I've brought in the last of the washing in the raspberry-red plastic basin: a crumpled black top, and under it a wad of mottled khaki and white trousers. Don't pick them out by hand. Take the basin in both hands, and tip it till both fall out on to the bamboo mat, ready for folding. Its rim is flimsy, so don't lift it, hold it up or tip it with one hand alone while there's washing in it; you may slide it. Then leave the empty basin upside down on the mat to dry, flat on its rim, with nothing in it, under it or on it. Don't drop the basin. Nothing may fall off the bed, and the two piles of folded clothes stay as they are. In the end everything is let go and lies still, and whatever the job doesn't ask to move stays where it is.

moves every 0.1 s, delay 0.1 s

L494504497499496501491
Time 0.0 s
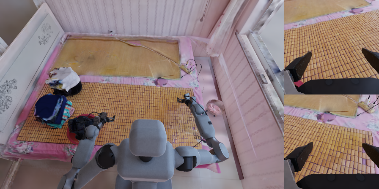C557 R599820456484561577598499521101e629774307 L430814407526559576595499468100e391772259

L489508493497493502491
L484514487496490503478e499490491
L481517484495487504483e497487490
L482522481494487504473
L484522482495487504481
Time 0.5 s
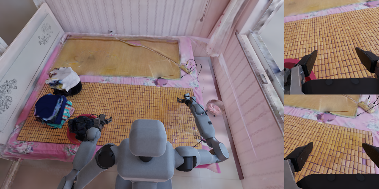C557 R599820456484561577598499521101e629774307 L420820402507565576599504488074e392771256

L483523482495487504473e503499495
L484522483495487503482e497496500
L484524484494487504484
L486524485494487503492
L493514493497492501500e496502508
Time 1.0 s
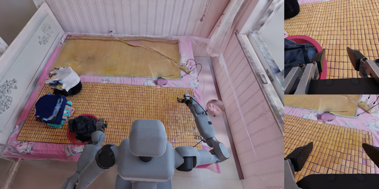C557 R599820456484561577598499521101e629774307 L409832394483571568598512512044e395774255

L493512496497492502500e489498512
L490513495496492504500
L494514495496493502500
L495510497498494501500e494502512
L495507499498494501500e488498516
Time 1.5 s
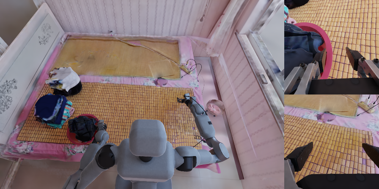C557 R599820456484561577598499521101e629774307 L405837392471573561595517526043e395777259

L495507500497495502500
L496506501498495502500
L497506501498494502500e492502517
L497506501498494501500e486498521
L497504502498496502500
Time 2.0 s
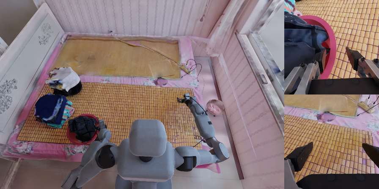C557 R599820456484561577598499521101e629774307 L402840391462574555591521535043e392779266

L499503501
L501502501e495497504
Le494495503
hold
hold
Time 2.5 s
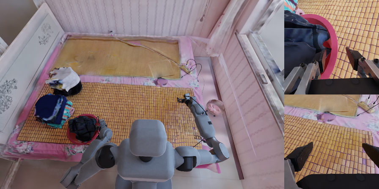C557 R599820456484561577598499521101e629774307 L402841391460575553590523536043e390778270

hold
L494509505500502500500
L489516510500503500500
L489513506e479481514
L492511506500500500493e479481518
L493511508500501501493
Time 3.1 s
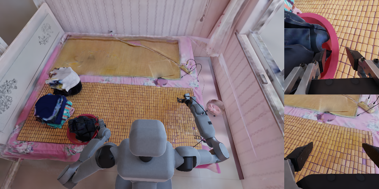C557 R599820456484561577598499521101e629774307 L399846395461574555591522534041e386774274

L494513507500501500494
L495509505e492493511
L495507504e490491513
L494506504
L495506503
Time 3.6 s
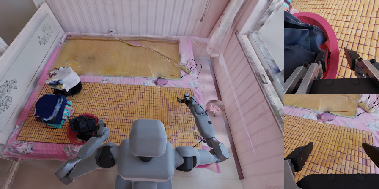C557 R599820456484561577598499521101e629774307 L397850398463575555592521533035e382771279

L495506503
L496504502e495496509
L495504503500499501495e494495510
L495505503499500501495
L496504502499500500466
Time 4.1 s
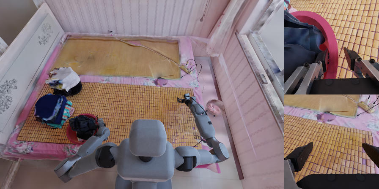C557 R599820456484561577598499521101e629774307 L396852399462575555592522534032e380770282

L497502501500500500469
L501502499500500500480
L501502499500500500481
L502502499499500499481
L501502498499500499481
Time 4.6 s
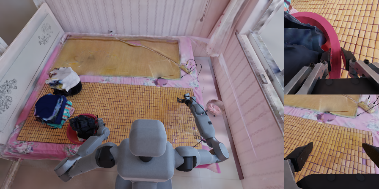C557 R599820456484561577598499521101e629774307 L395852400461574555591523534020e380770282

L501502499
L501502499
L501502499
L501501499
L501502499
L501502499
L501501499
L501501499
L506502501
L511502503
L521502506
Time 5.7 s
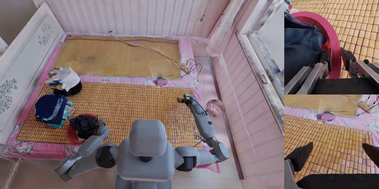C557 R599820456484561577598499521101e629774307 L395852401461574554591523534020e382772284

L528502509
L535501512e511519517
L538501513e512520521
L540502514
L540502514
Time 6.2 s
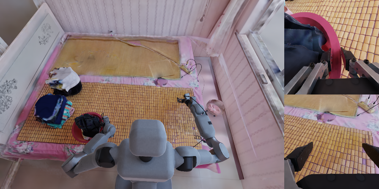C557 R599820456484561577598499521101e629774307 L409852406460574554591523535020e388782291

L539502514
L538502514e517519523
L538502513e516516525
L538502513
L539502514
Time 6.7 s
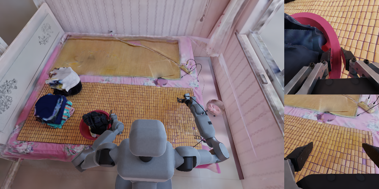C557 R599820456484561577598499521101e629774307 L426852412460574554591523535020e398792300

L539502514
L538502513
L537502513e522512523
L537503513e522510524
L538503514
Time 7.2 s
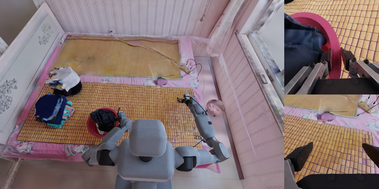C557 R599820456484561577598499521101e629774307 L442852418461574554591523535020e409799309

L538502513
L500500500500500500490
L500500500
L492500497
L498500500
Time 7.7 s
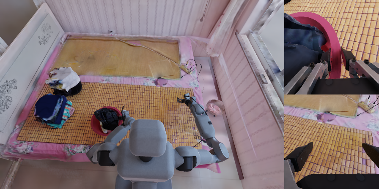C557 R599820456484561577598499521101e629774307 L448852420461574555591522534020e414802313

hold
hold
R493501497499500502500 L498500500500499501514
R486503493499500505500 L498500500500499501511
R476505488499500508492 L501494496500500500511
R470508484498500509492e506493493 L504488492
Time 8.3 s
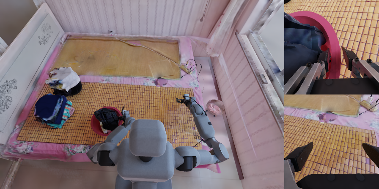C557 R595821454480561577598506521100e629774305 L448852420461575554591523534030e416803312

R467508482498500510489e508490494 L507482489
R470508481497499509493 L510480487e532518475
R468508481497499509491 L513481488500507502500e515510475
R469508481498500509494 L513487486500513502500
R468507481498500510491e504496493 L508486488501518506500
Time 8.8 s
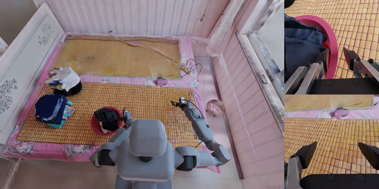C557 R579825446470559575595523520086e630774301 L453844414464573558593526526032e416803306

R469508480498500509494e505493494 L511487486501519507500
R471509480498499508491 L511489483501518507500e457473504
R468508479497499509494 L510489482502517508500e456469508
R468509479497499509491 L509489482503518509500
R468507480498500509494 L510491480503518508500
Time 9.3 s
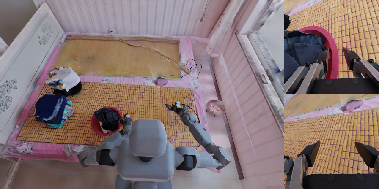C557 R564828437460556572590539519074e630775297 L457839406475567570592538497032e398791306

R470507480498500510491 L507494476504517509500
R469507479498500510494e498504492 L506497473504516509500e471469500
R470507480498500509492e497505493 L504500470504515510500e473469501
R469509478497499508494 L502499472505515511500
R469509479497500509491 L500503469505515511500
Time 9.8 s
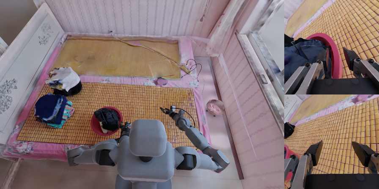C557 R549832428451551571582554518063e628778293 L458836394485556581580555477032e384778304

R469508479498500510494 L497505466506514512500
R468508478498499510491 L492509464506511513500
R469509478497499509494 L489511464506509513500
R469508479497500509491 L484512467507507514500
R469507479497500510494 L482513468507506514500
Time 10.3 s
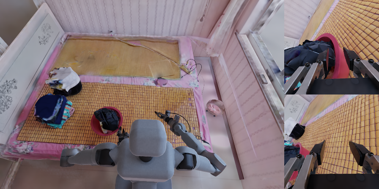C557 R534835419444544570572567516052e623784289 L453838379490541591561575473032e379770300

R468508479497500510491 L479514471507503514500e502502476
R469508480498500509494 L476514473507501514500e504505472
R469508480498500510491 L473514477507498515500
R470509480497500510494 L472513480507497515500
R470510480497500509491 L472512483507495515500e513514472
